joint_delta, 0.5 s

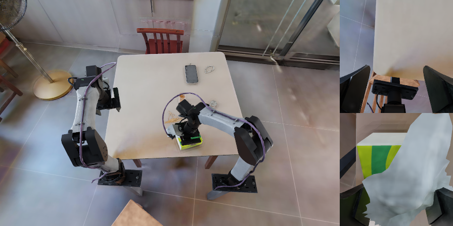R joints 44 98 66 -54 -17 -65, 204 -61 50, -15 25 -96, 94 34 -6, 70. L joints 13 85 81 -69 -1 -2, 277 345 176, 28 7 -96, 26 -97 0, 86. Camera -163 19 920, 51 3 -86, 5 -100 -1

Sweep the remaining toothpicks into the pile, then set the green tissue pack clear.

R483426420527499481458 L500500500500500500501
